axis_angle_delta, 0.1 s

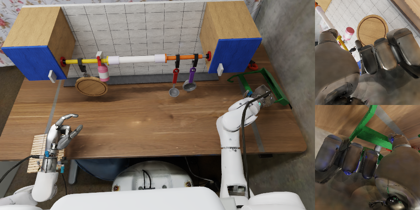R 544 -495 107, 43 -7 -90, -12 98 -13, 17, tips -42 -151 238, -40 -177 238, -19 -147 138, 2 -149 134, 22 -156 126. L 403 292 164, 47 -88 -2, 88 47 -5, 42, tips -75 142 227, -75 196 228, -35 155 128, -17 158 123, 1 165 116. Camera 19 -17 903, 52 -2 -85, -5 -100 0

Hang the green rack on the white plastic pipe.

right position: -1.1 0.7 0.4; rotation: -0.45 0.20 0.87 2.1; gripper: 0.0; thumb: 0.0 0.0 0.0; index: 0.0 0.0 0.0; ring: 0.0 0.0 0.0
left position: -0.1 -0.5 0.1; rotation: 0.80 -0.59 -0.10 2.3; gripper: 4.2; ring: 0.0 0.0 0.0
